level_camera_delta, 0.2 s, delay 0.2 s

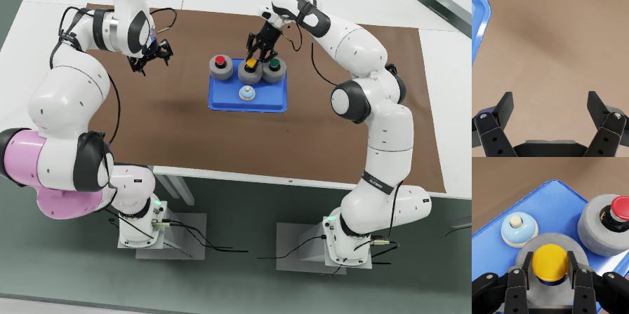R 72 1006 785, -49 75 -45, -69 -2 72, 40. L -281 904 675, 0 100 0, -88 0 -48, 84. Camera 1117, 1 94 35, 100 -1 0

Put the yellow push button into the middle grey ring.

R492522509498499497460 L500500500500500500501
